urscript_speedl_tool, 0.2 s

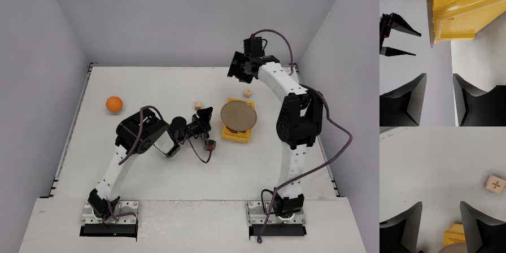R 204 728 666, -10 74 67, 95 28 -16, 55. L 91 796 515, 87 6 48, -4 100 -6, 41. Camera 870, 0 87 49, 100 0 0

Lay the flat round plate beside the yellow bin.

speedl(in_tool([0.000, 0.000, 0.000, 0.00, 0.00, 0.00]), a=5) # right
rq_move(101) # right
speedl(in_tool([0.002, 0.003, 0.001, -0.01, 0.01, -0.02]), a=5) # left
rq_move(144) # left
